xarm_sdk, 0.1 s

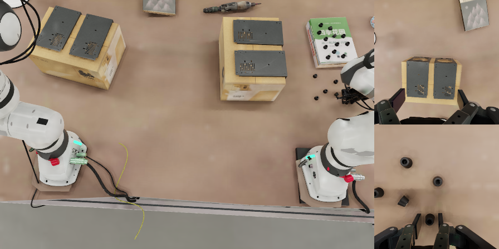R 282 -666 16, 0 0 -100, 3 -100 0, 32. L 563 460 484, -6 0 -100, -18 -98 1, 88. Camera -278 22 1205, 33 1 -94, 5 -100 1
right.set_servo_cartesian([281.7, -665.5, 16.5, 179.8, -0.3, 1.5])
right.set_gripper_position(315)
left.set_servo_cartesian([563.2, 460.2, 484.0, 179.6, 3.5, -10.4])
left.set_gripper_position(850)

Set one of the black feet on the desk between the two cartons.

right.set_servo_cartesian([281.7, -665.8, 15.9, 180.0, 0.0, 1.2])
